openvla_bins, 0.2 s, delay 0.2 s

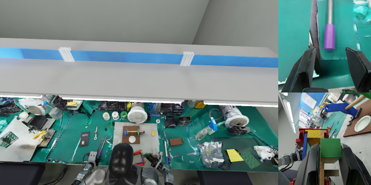R 57 482 860, -78 -51 35, 29 19 94, 21. L -340 528 919, 10 -5 99, 99 14 -10, 41. Camera 1090, 2 -64 -76

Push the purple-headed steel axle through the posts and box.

128 128 128 128 128 128 0 129 128 132 128 129 128 132
